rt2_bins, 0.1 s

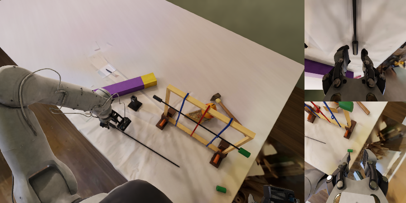R 413 -254 212, 61 35 -71, 50 -87 0, 38. L 288 424 22, -1 1 -100, -98 -18 1, 33. Camera 177 17 868, 38 33 -86, 66 -75 0

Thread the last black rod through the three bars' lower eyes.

0 128 128 128 128 128 128 174 128 128 127 128 128 128 186
